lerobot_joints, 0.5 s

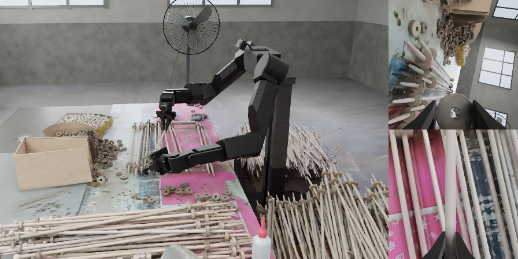R joints -43 23 44 -76 -49 47 66, 474 -51 121, 11 53 -84, 98 -18 1, 9. L joints 28 -32 -3 56 110 9 -67, 545 352 134, 61 -76 -23, 24 -10 97, 33. Camera 508 1850 811, -9 -93 -34, -100 10 0
{"right_j1.pos": -42.9, "right_j2.pos": 22.7, "right_j3.pos": 44.4, "right_j4.pos": -75.9, "right_j5.pos": -49.3, "right_j6.pos": 46.7, "right_j7.pos": 66.1, "right_grip.pos": 9, "left_j1.pos": 27.8, "left_j2.pos": -32.3, "left_j3.pos": -2.7, "left_j4.pos": 56.1, "left_j5.pos": 110.4, "left_j6.pos": 8.9, "left_j7.pos": -67.1, "left_grip.pos": 33}

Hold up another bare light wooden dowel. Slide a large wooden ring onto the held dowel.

{"right_j1.pos": -42.9, "right_j2.pos": 22.7, "right_j3.pos": 44.4, "right_j4.pos": -75.9, "right_j5.pos": -49.3, "right_j6.pos": 46.7, "right_j7.pos": 66.1, "right_grip.pos": 0, "left_j1.pos": 26.5, "left_j2.pos": -31.3, "left_j3.pos": -3.1, "left_j4.pos": 58.5, "left_j5.pos": 110.0, "left_j6.pos": 10.0, "left_j7.pos": -65.6, "left_grip.pos": 0}
